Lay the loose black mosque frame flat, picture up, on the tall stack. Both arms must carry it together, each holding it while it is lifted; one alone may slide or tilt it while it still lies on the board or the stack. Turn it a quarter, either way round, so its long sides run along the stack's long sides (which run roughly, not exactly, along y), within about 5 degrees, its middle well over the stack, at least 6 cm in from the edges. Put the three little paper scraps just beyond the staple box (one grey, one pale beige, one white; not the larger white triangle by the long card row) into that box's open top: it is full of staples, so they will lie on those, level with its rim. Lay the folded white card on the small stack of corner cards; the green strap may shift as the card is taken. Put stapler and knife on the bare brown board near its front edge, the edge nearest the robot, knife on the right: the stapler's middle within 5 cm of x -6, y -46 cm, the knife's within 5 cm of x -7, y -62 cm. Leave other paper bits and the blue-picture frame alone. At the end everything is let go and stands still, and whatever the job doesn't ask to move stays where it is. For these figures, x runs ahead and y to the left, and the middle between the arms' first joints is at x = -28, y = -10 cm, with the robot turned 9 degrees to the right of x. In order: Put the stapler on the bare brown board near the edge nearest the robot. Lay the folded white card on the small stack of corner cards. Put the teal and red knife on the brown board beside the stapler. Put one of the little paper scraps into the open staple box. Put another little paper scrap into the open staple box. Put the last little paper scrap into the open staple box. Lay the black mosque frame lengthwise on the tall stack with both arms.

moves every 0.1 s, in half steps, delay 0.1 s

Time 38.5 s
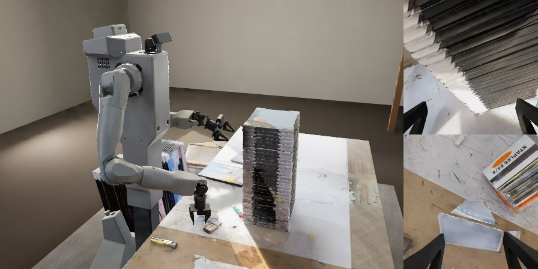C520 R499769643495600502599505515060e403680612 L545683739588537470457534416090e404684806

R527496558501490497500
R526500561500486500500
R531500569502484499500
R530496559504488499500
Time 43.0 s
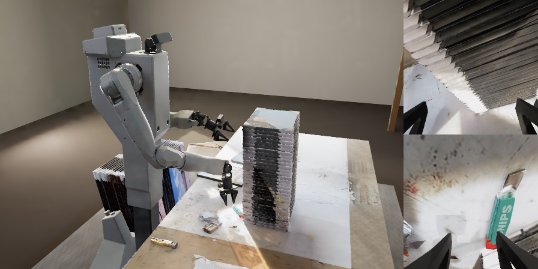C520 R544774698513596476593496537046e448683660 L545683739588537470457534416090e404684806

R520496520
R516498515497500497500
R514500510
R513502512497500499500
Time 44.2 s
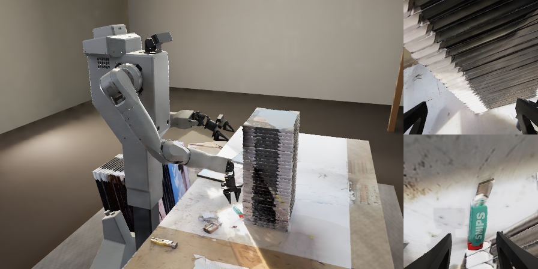C520 R549775703516595473592495538046e454680667 L545683739588537470457534416090e404684806

R504504499499502498500
R505508496499500496500
R506510494
R505512492499500496500
R504514492
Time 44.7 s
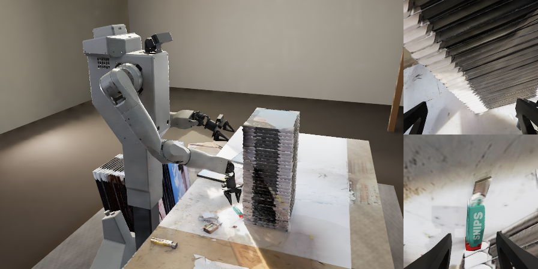C520 R550776702519594472592493538046e455679668 L545683739588537470457534416090e404684806

R504512494501500497500
R504512494501500497500
R503508497
R501510496499500498500
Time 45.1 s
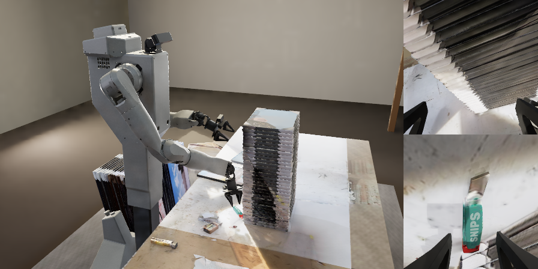C520 R552778700521594472592491538046e455679668 L545683739588537470457534416090e404684806

R503512497e507496495
R502514495501500497500e509494495
R507510489
R510508488499500496500
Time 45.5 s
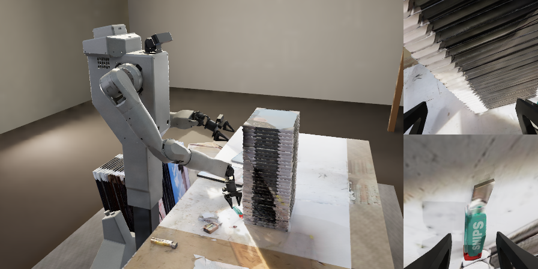C520 R552781700522594473592489538046e456679669 L545683739588537470457534416090e404684806

R509512488499500496500
R504514494
R501508497
R501506502
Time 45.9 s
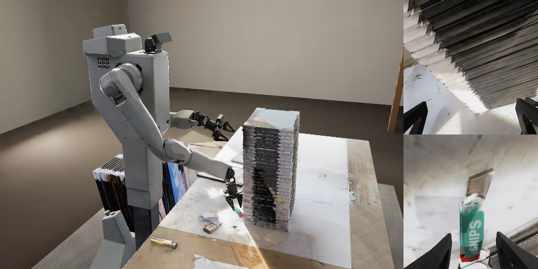C520 R554783698525593472592487538046e457678670 L545683739588537470457534416090e404684806

R500510500
R499512503
R499514503
R499514503
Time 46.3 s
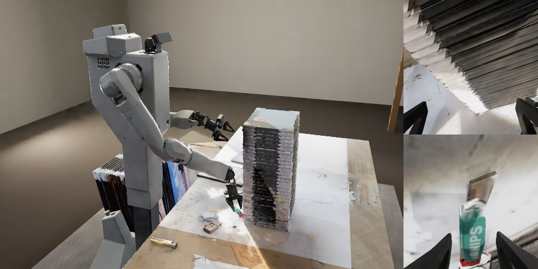C520 R554784697525593472592487538046e457678671 L545683739588537470457534416090e404684806

R499512503
R500500500
R500500500500500500500
R497502497
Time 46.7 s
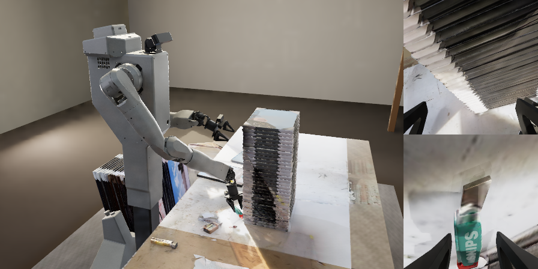C520 R555785698525593472592486538046e458677673 L545683739588537470457534416090e404684806

R496504495
R496500499
R496498499
R498498501500500500460
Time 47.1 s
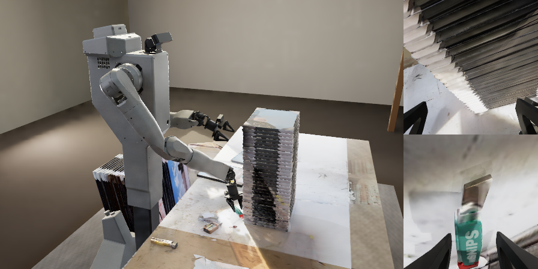C520 R555785698525593472592487538046e458677673 L545683739588537470457534416090e404684806

R496504495498500501460
R495504493498500501469
R496504495501502502475
R496504495501502502475
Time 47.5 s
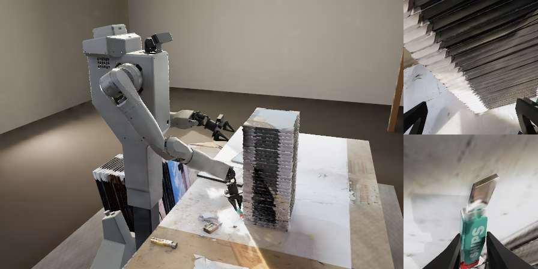C520 R555784699525593473592486538026e458677673 L545683739588537470457534416090e404684806

R496504495498500501475
R496504495
R496504495
R497504497
R497502497
R497502497
R496504495
R498504494
R499502496
R492464496
R486426497
R477424477501506497490
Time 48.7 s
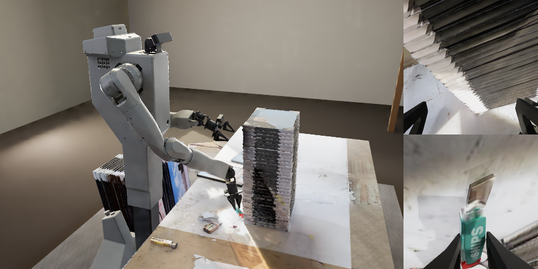C520 R553781699523593472592489537025e456678669 L545683739588537470457534416090e404684806

R466442459501514496490
R460458453501516497490
R453482451502516499490
R452494449502516499490
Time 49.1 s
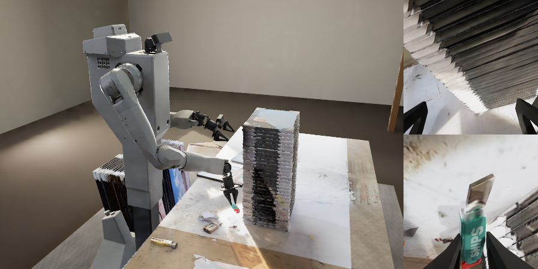C520 R546771691521593469595488528025e449681653 L545683739588537470457534416090e404684806

R452496449499518498490
R466496465499512498490
R467496467501512497490
R462492460502516499490
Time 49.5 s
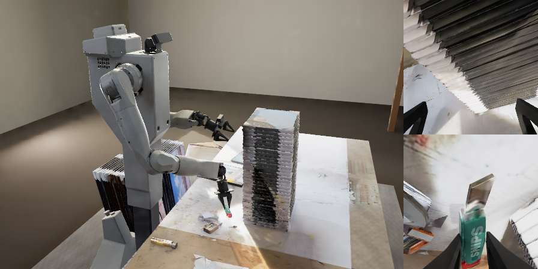C520 R537771680517593467598488518025e441684643 L545683739588537470457534416090e404684806

R456490454502518499490
R469496460500512500490
R464500460499512498490
R462496459501514497490e449510478
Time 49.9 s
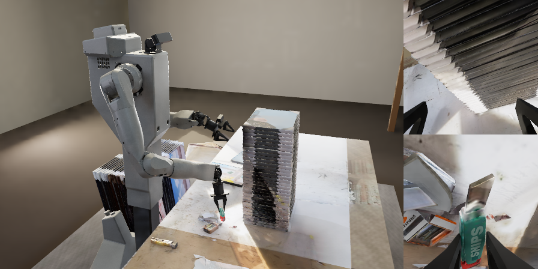C520 R529771671514593465599488507025e434685637 L545683739588537470457534416090e404684806

R454494455502516499490e441512479
R461500467502512499490
R458502466500512500490
R458496460502514499490
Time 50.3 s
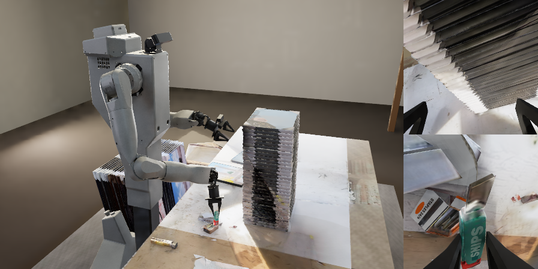C520 R521771662510593464599488497025e425686632 L545683739588537470457534416090e404684806

R456492454501516497490e440508488
R469496460499512498490e448512502
R461502467500510500490
R448504474503512501490
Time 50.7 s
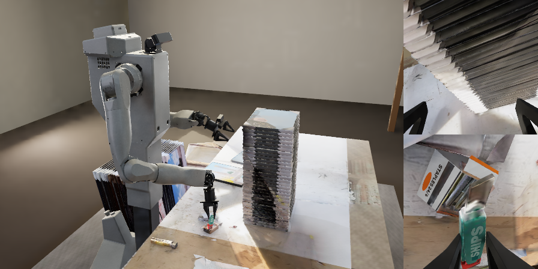C520 R514770652508592462598486487025e416687629 L545683739588537470457534416090e404684806

R449496459502516499490
R467494457499512498490e449508506
R467496457500512500490e446512515
R460498472504514499490
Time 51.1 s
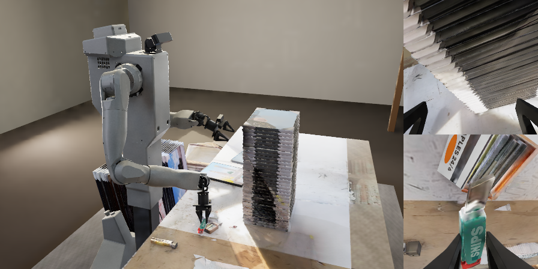C520 R505770642503592461596487477025e406687626 L545683739588537470457534416090e404684806

R445504477504516501490
R460502472502512499490
R467496455499512498490e451506518
R464492453499516498490e446510528
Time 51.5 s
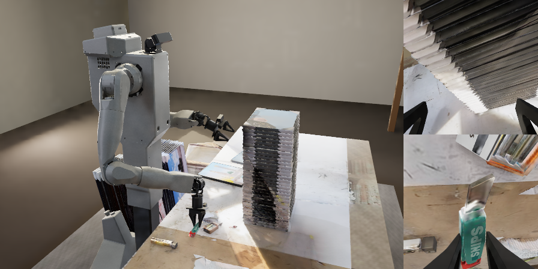C520 R495771636498593462594488468025e397688627 L545683739588537470457534416090e404684806

R453496459501518497490
R454508491505510502490
R459504481503512501490e458506526
R465494455499516498490e456506531
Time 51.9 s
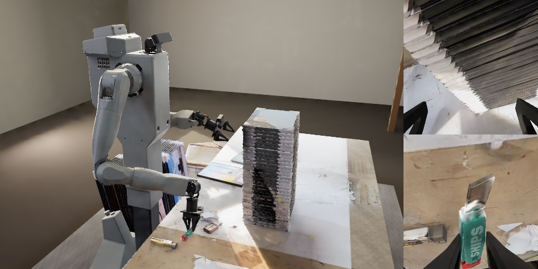C520 R487771627494593463590489458025e388688629 L545683739588537470457534416090e404684806

R461492450501518496490
R466502487504510499490
R462502478502512499490e467504531
R462498459499518498490e467506539
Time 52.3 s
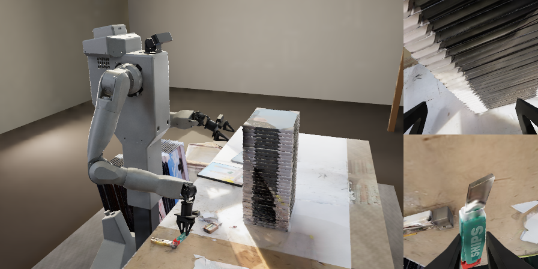C520 R479771618490593464585488448025e381688632 L545683739588537470457534416090e404684806

R457496452499520498490
R467502486504512501490
R467500474502512499490e479506535
R465496457501516497490e478508544
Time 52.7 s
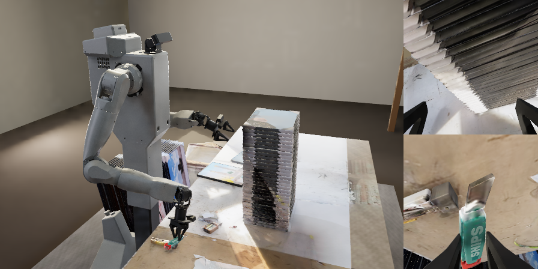C520 R471771609486592465578489439025e375689636 L545683739588537470457534416090e404684806

R460496453501520496490
R470502487504512499490
R466500476500512500490
R464496458499516498490e489506536
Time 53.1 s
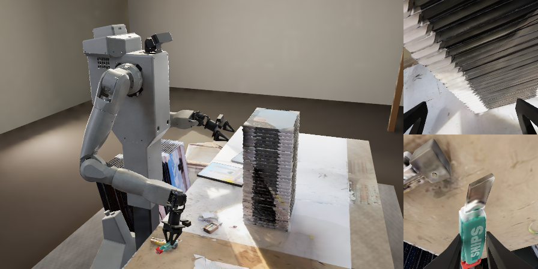C520 R463771601483593466571488431025e371689641 L545683739588537470457534416090e404684806

R458494443499518498490e490508542
R473500472501512497490
R473514491504512499490
R464516471502518499490
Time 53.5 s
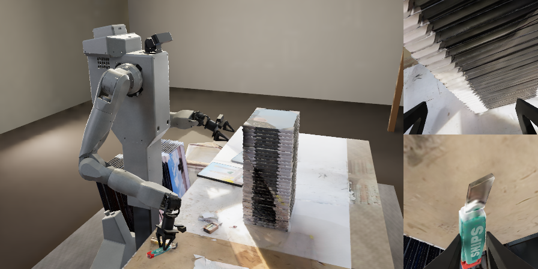C520 R456770591480592467563487423025e369689645 L545683739588537470457534416090e404684806

R457512452500520500490e509508531
R474506463499514498490e513510536
R492524495501506497490
R506538517
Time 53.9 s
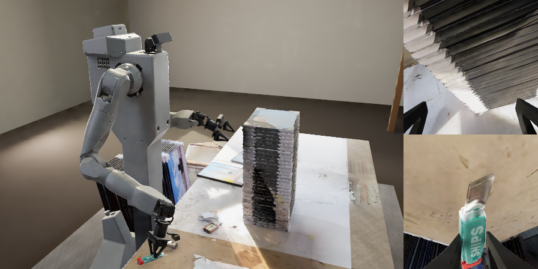C520 R447772581475592469553486417025e370690648 L545683739588537470457534416090e404684806

R503536503
R506524498e524510525
R511516496e525510527
R513514502
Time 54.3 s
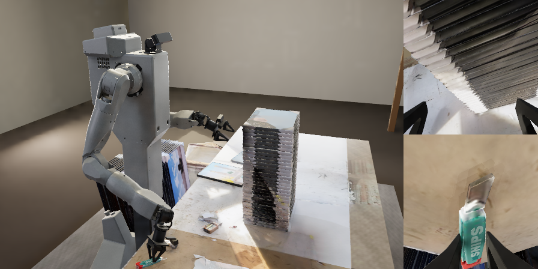C520 R445779581475592470553488416025e372691651 L545683739588537470457534416090e404684806

R512516509
R510512503
R509512501
R511510500
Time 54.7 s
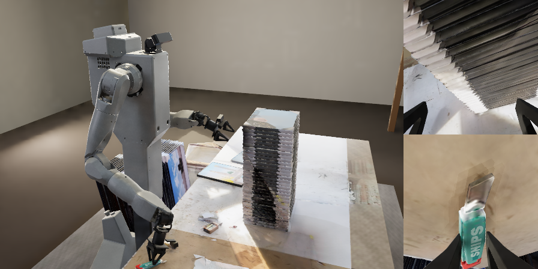C520 R445783581475592470553488416025e374692653 L545683739588537470457534416090e404684806

R511506502e517506517
R511500502501502497532e515506518
R513500506501502497532
R513498506501500497527
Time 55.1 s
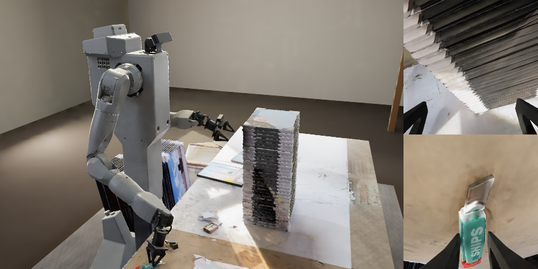C520 R444784581475592471553488416038e376693655 L545683739588537470457534416090e404684806

R512496504499500498508
R510496503
R508498504
R505498502
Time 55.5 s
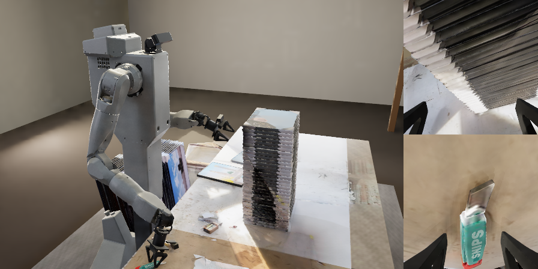C520 R445784581475592471553488416055e377693655 L545683739588537470457534416090e404684806

R504500501
hold
hold
hold
